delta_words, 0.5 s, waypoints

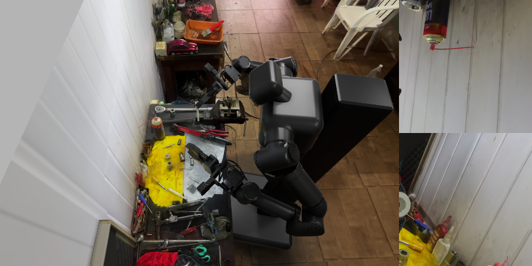R -11 989 804, -69 24 -68, -18 86 48, 23. L -49 1000 557, -72 13 68, -14 -99 4, 45. Camera 1276, 0 84 54, 100 0 0

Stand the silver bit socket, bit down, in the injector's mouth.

R right 92 up 7 away 75 tipaway 29 ccw 17 tipleft 12 close 23 L right 1 up 2 away 2 tipaway 0 open 1
